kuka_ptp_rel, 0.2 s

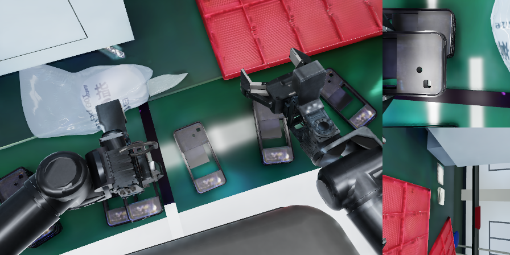R joints 21 -22 7 -108 -18 7 -5, 459 -243 160, 96 14 -25, 15 -99 0, 107. L joints -29 34 -65 -100 126 31 82, 299 78 65, 0 0 -100, 3 -100 0, 73. Camera 145 0 907, 27 -8 -96, -27 -96 0

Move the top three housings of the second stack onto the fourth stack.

L: PTP_REL {A1 -1.41, A2 -4.18, A3 -3.03, A4 2.09, A5 -0.40, A6 -3.89, A7 0.83}
L: GRIP(51.4)
